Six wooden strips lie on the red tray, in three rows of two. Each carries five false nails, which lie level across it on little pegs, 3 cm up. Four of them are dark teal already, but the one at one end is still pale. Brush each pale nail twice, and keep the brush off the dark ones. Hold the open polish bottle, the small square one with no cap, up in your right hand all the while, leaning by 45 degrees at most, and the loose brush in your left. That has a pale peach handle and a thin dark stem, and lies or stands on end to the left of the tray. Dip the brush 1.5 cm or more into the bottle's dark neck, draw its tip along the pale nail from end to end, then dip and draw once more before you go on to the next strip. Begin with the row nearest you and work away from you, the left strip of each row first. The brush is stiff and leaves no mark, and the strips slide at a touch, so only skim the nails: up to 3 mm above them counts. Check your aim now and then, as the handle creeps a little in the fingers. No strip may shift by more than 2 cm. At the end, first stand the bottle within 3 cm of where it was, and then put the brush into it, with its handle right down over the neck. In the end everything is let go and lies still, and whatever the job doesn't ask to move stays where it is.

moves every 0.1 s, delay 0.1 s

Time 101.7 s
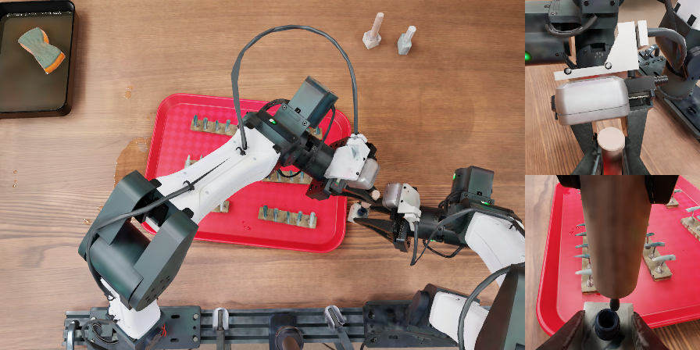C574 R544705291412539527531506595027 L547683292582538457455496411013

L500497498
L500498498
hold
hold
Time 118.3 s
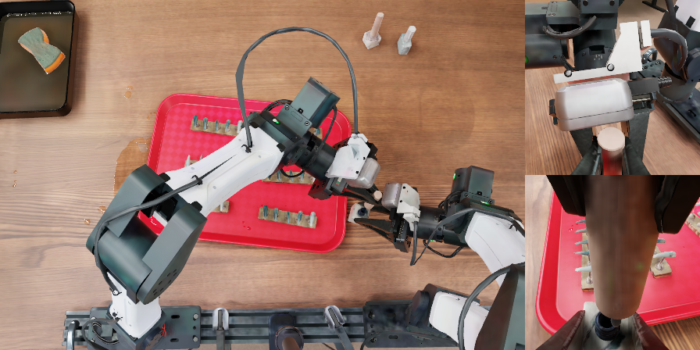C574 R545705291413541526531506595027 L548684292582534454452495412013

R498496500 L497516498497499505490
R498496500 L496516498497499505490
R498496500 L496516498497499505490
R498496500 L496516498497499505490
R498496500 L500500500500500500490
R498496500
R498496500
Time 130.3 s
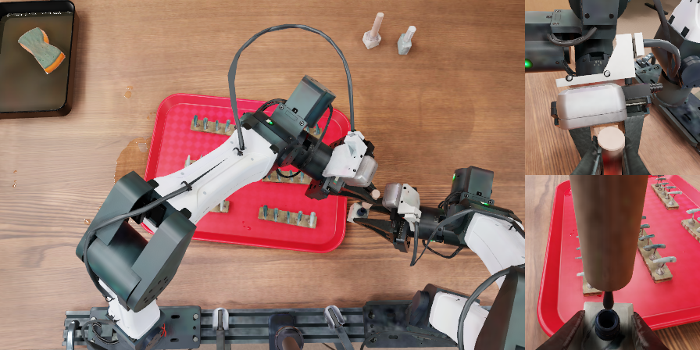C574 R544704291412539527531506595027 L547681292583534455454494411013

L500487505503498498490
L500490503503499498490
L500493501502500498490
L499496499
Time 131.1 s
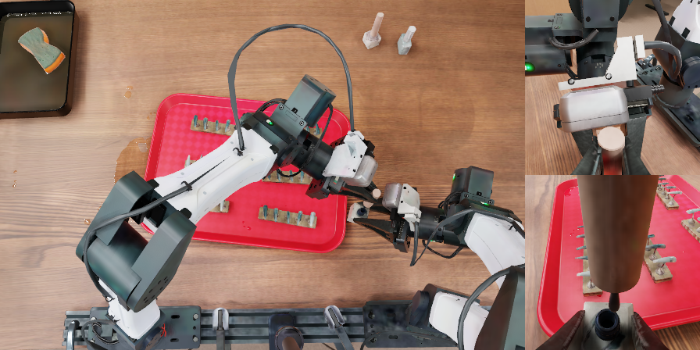C574 R544704291412539527531506595027 L547681292583533455454496411013

L500503498499501501490
L499503498
L499502499
hold
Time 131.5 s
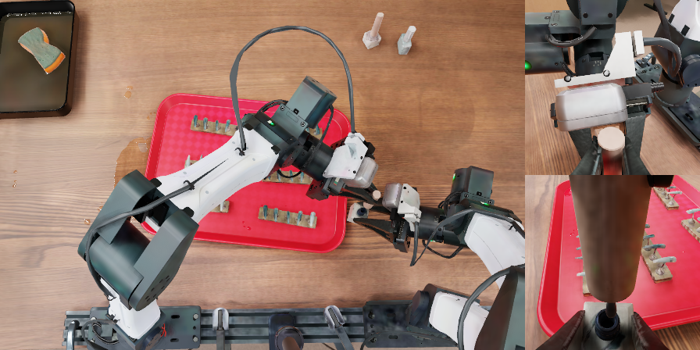C574 R544704291412539527531506595027 L547682291583533455453496412013

hold
L499501500497499502490
L499502502496498503490
L499504502496498503490
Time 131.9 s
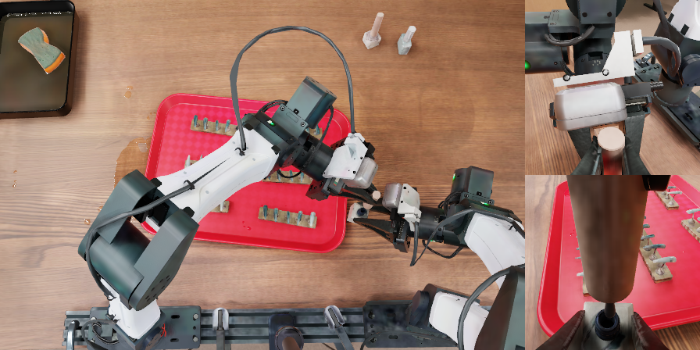C574 R544704291412539527531506595027 L547682291583533455453496412013

L500506503496498503490
L500508502495498504490
L499506502496498503490
L499506502497499503490
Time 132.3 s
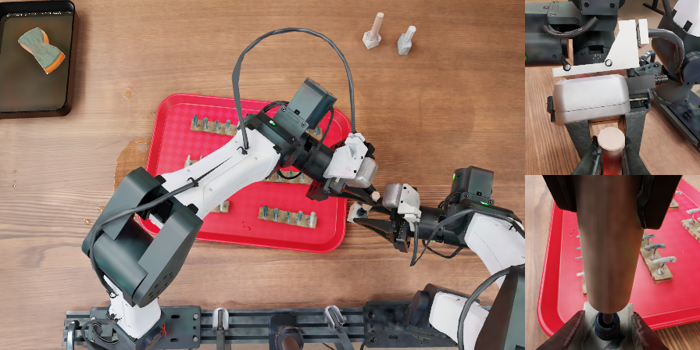C574 R544704291412539527531506595027 L547684291582534454454492412013

L499507502497499503490
L500508503497499503490
L500507502498499502490
L500506501
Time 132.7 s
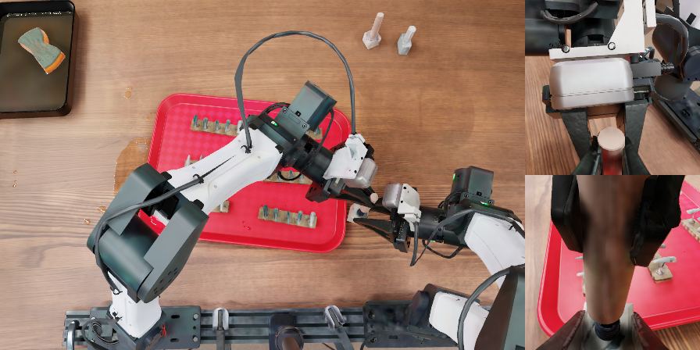C574 R544704291412539527531506595027 L547686291581535453454489412013

L501506500498500501490
L500505500
L500503500
hold
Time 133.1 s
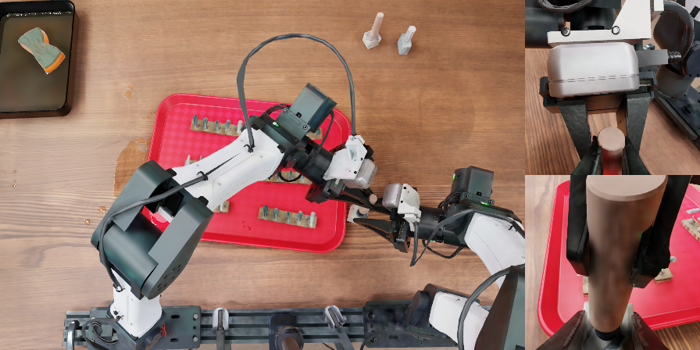C574 R544704291412539527531506595027 L547688291581535453454487412013

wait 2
L500487500502500498490
L499476499505500496490
L499467499507500494490
L498458498509500492490
L498459497508500493490
L498467497507500494490
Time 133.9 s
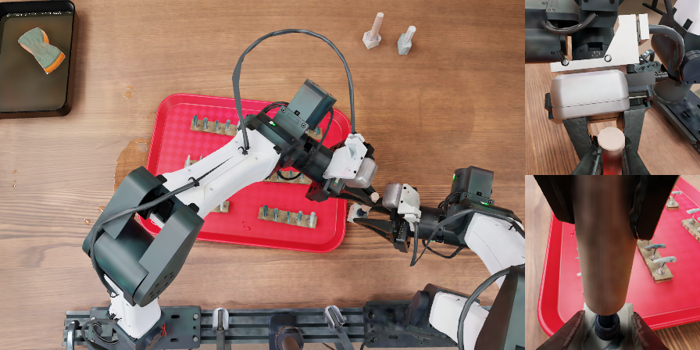C574 R544704291412539527531506595027 L547683291582534454454493412013

L485482503502497501490
L472492508498493507490
L475493510500494506490
L472501512500493507490
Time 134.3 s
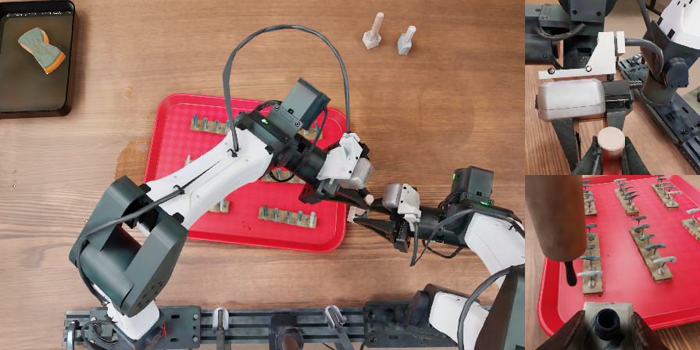C574 R544704291412539527531506595027 L543680290581535454456486411013

L470511508498494509490
L475510507500495507490
L478515507500496507490
L479520505499496508490
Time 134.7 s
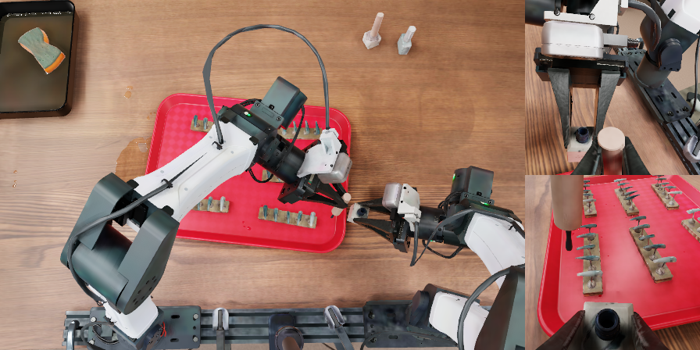C574 R544704291412539527531506595027 L535684290580539455462475411013

L480524505498496508490
L482525505498496508490
L486523506499497506490
L488521508500497505490
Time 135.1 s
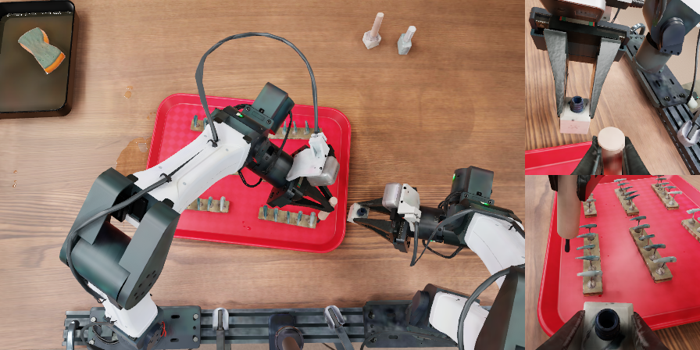C574 R544704291412539527531506595027 L530690290578542455465469411013

L491518508501498504490
L492516507501498504490
L497511502502500501490
L500507499502502499490
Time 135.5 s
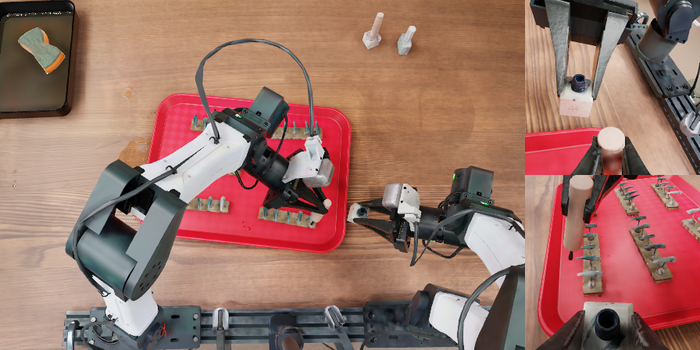C574 R544704291412539527531506595027 L529695290577544454467466412013

L502504498503503497490
L502502499502502497490
L502503498501502498490
L501505497
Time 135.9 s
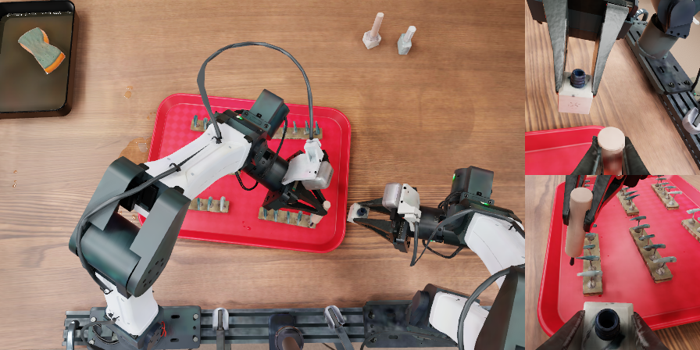C574 R544704291412539527531506595027 L529696290577543454466467412013

L500505497
L500505497499501500490
L500506497
L501505498
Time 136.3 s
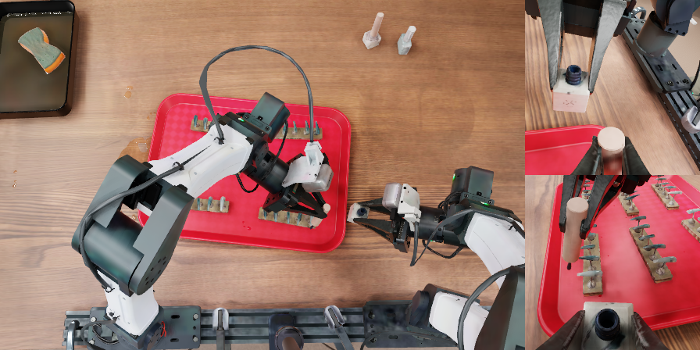C574 R544704291412539527531506595027 L529698289577543452465466413013

L501503499
hold
hold
hold
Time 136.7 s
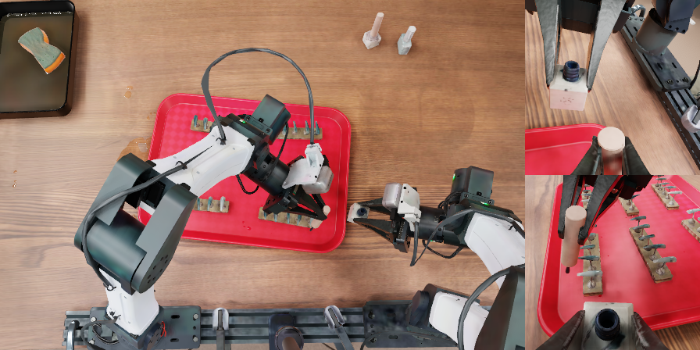C574 R544704291412539527531506595027 L529699289576543452465465413013

L498498507504500498490
L496497514507499496490
L496497515508499496490
L497497515508499496490
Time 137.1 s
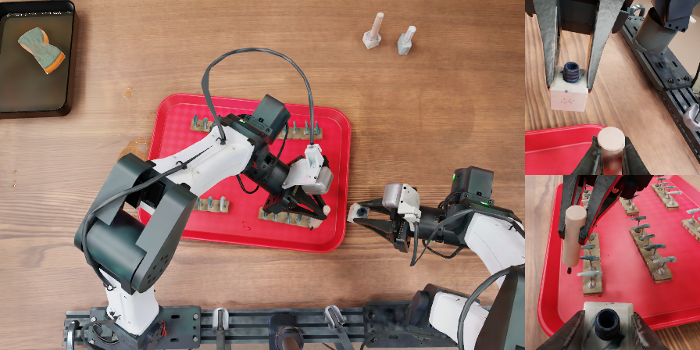C574 R544704291412539527531506595027 L529699289577543452463468413013

L498497515506498497490
L499497515503496498490
L499496516503496499490
L499497515502496499490
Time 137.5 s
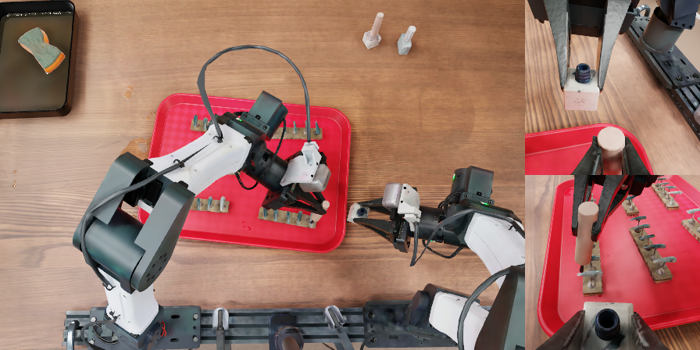C574 R544704291412539527531506595027 L529699291578543455463474411013

L499497515502496499490
L499497515502496499490
L498496514503497498490
L498496514505498498490
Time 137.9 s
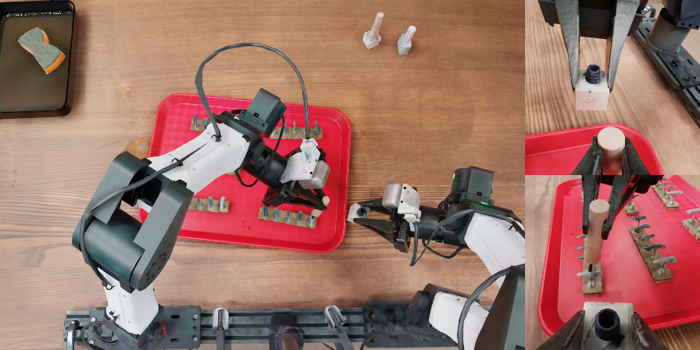C574 R544704291412539527531506595027 L529699293580542457463477410013

L498496515506498497490
L499496515507498496490
L499496515507498497490
L498496514506498497490
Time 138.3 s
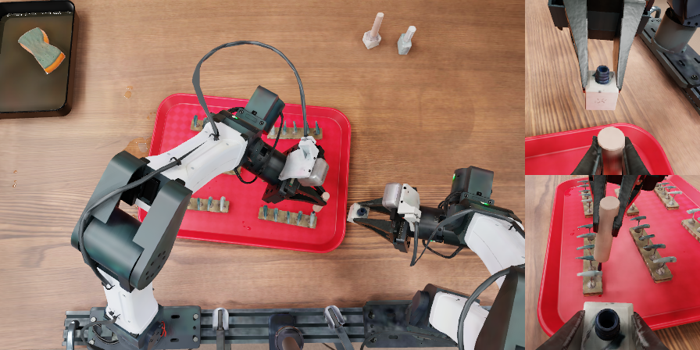C574 R544704291412539527531506595027 L529699295581542459463481409013

L498496514503497499490
L498496516501495500490
R501496502500500498490 L491483515500492501490
R501492504500500497490 L484470514499488502490
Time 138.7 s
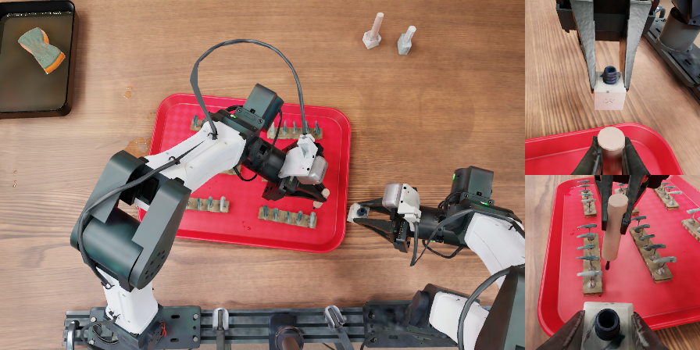C574 R544704291412539527531506595027 L529699297582542461464484408013

R500492509501499497490 L473463516499485502490
R498494512499498497490 L466460517499484501490
R497497512497497497490 L463467518498483501490
R498500509496499498490 L473479513499488502490
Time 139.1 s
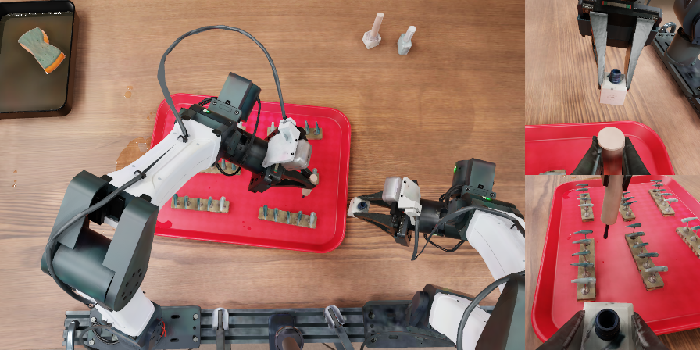C574 R544701293412539526530503595027 L523690301586541470475483405013

R497500509497499498490 L471481510499488501490
R495499510497498498490 L466481510500487501490
R493497513497497498490 L458478513500484500490
R495499511497498498490 L469481510501488500490
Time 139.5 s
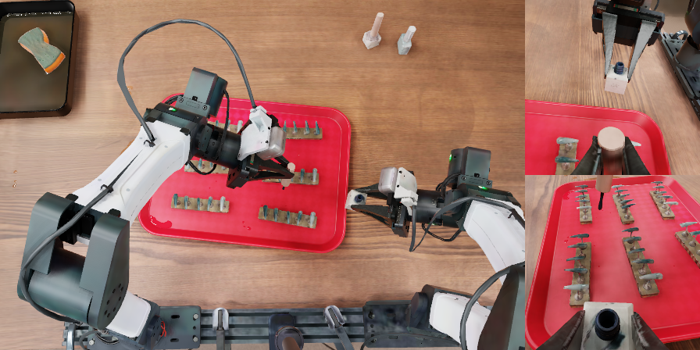C574 R543700296412540523527504596027 L514685304589541480487480403013

R494499512497498498490 L468483507501488500490
R492499514497498497490 L463485505500487500490
R490498517497497497490 L456483507501484499490
R493500512496498498490 L467485506502488499490
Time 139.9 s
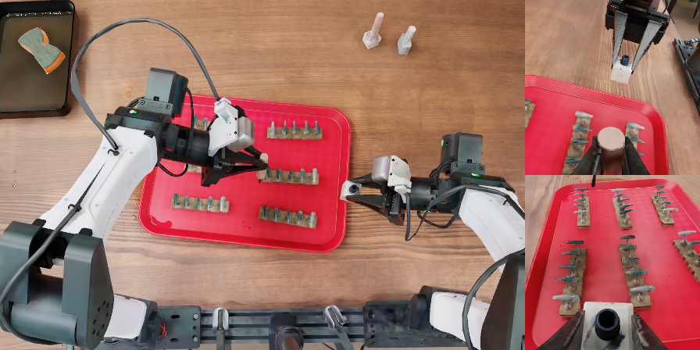C574 R540699301411542519522503597027 L501681308591542494504478403013

R489501515496498498490 L468486503503489499490
R484501518497497498490 L464486502502488499490
R479499522497496497490 L457485503503485499490
R474500523496496498490 L462484508507488499490
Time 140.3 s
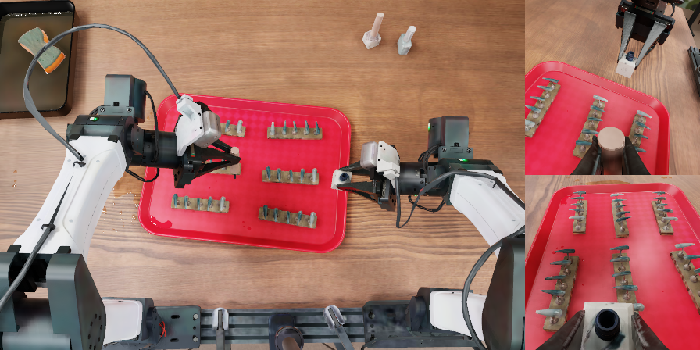C574 R536698305411542515518503598027 L491678309591541504515476404013

R469501525496496498490 L469485511508492500490
R466503525495496498490 L474485514509495500490
R476503517494498498490 L481484514510497500490
R475503515494499498490 L487487517511499500490
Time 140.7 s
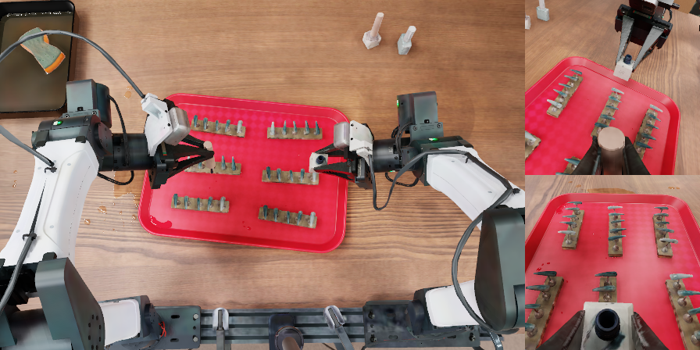C574 R525697314410542507509502600027 L480676312590540516526478406013

R470503516496498498490 L491490517511500501490
R462503518496497498490 L492491519511500501490
R471504513496499498490 L493491516509500501490
R470504511496500499490 L498491516509500500490
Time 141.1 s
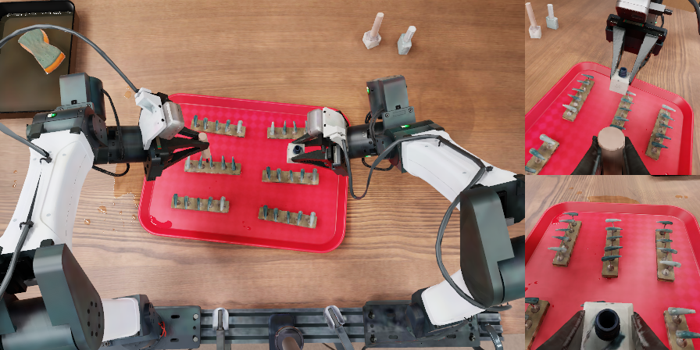C574 R514697318409542502503503600027 L479675315591539518525484405013

R466504511496499499490 L503493516508501500490
R463504511495498499490 L506494514506502500490
R462505509496498499490 L508503510501501501490
R462505508497499499490 L508508508
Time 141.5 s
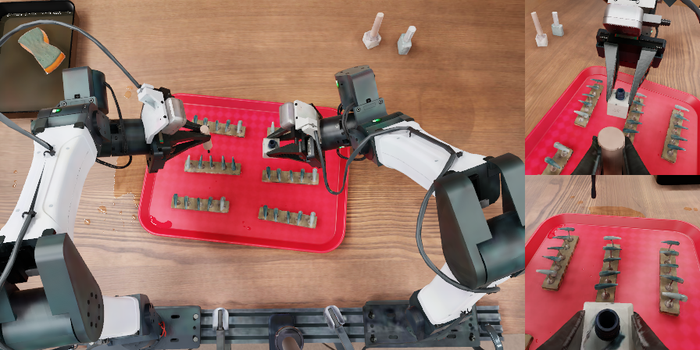C574 R503698321409541497498503600027 L480676319591538519523491403013

R464506505496499499490 L508504506500498501490
R469507504496500499490 L508501503499497501490
R475507504496501499490 L507498503499496501490
R479506503496501499490 L506497502499496501490
